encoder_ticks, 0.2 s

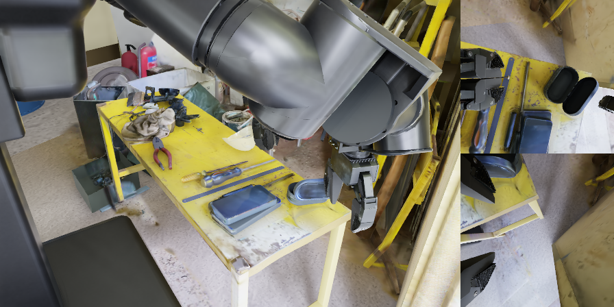R joints -44 -51 57 -74 -134 46 -63, 417 -327 47, 1 0 -100, -37 -93 0, 81. L joints -62 13 -79 -83 25 69 -35, 447 -40 84, 4 -27 -96, -98 -20 2, 1. Camera -86 -667 535, 47 72 -51, 84 -55 0
1548,1468,2701,1204,523,2577,1329,81,1344,2197,1154,1109,2336,2837,1648,1

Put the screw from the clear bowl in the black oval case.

1548,1468,2701,1204,523,2577,1329,82,1412,2159,1271,1116,2366,2894,1740,0
